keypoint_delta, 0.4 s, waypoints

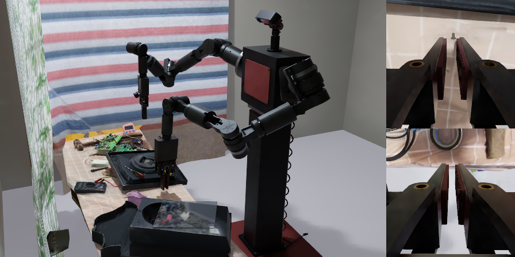R -263 714 2154, -1 100 0, -32 0 95, 6. L -123 851 1616, -6 100 -3, 86 7 50, 10. Camera 867, 0 34 94, 100 0 0

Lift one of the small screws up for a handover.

R500500500501500496498500504 L500503499503500504497499497
